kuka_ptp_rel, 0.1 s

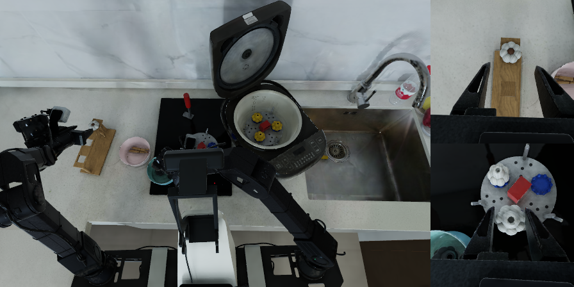R joints 63 133 -95 18 -56 59, 334 35 280, 67 -12 -73, -21 -98 -4, 38. L joints 25 92 -50 -13 -29 18, 408 418 364, 71 -13 -69, -17 -98 0, 56. Camera 20 -43 1116, 39 0 -92, -3 -100 -1

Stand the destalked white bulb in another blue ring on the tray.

R: PTP_REL {A1 -0.09, A2 0.12, A3 0.91, A4 -1.55, A5 -0.41, A6 -0.82}
R: GRIP(0.0)
L: GRIP(54.9)
